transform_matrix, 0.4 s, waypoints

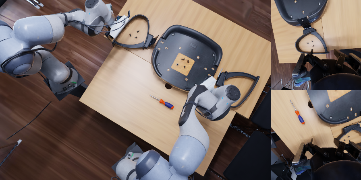R 566 -328 210, 0 0 -100, 100 -6 0, 88. L 450 333 200, 23 -21 -95, -96 -20 -19, 88. Camera 180 -145 1347, 10 11 -99, 77 -64 0
right matrix: 0.063 0.998 -0.003 0.566 0.998 -0.063 0.003 -0.328 0.003 -0.003 -1.000 0.210; gripper: 0.088
left matrix: 0.149 -0.961 0.235 0.450 -0.958 -0.199 -0.206 0.333 0.244 -0.194 -0.950 0.200; gripper: 0.088

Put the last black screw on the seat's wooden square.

done
